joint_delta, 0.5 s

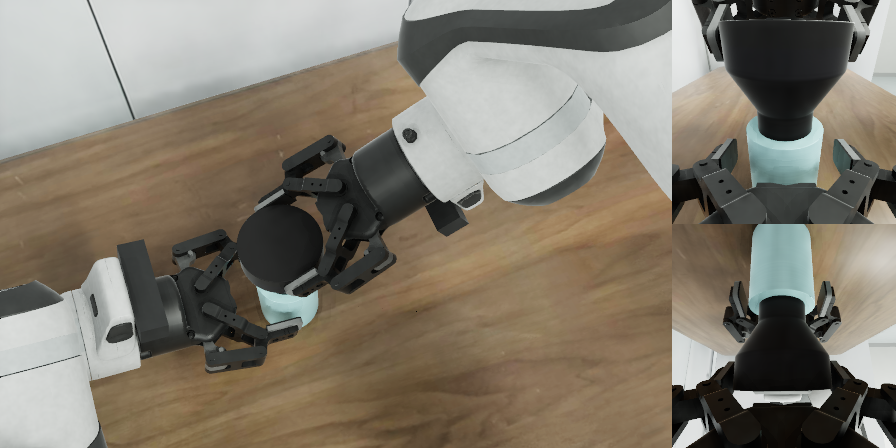R joints 13 8 -3 -134 77 118 -1, 480 6 142, -1 87 -50, -100 -1 0, 79. L joints 20 30 -21 -129 -80 110 111, 480 12 57, 0 -98 -20, -100 0 0, 85. Camera 154 73 827, 43 -16 -89, -35 -94 0

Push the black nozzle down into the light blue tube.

R500518501504512503482460 L495515500508495508507500
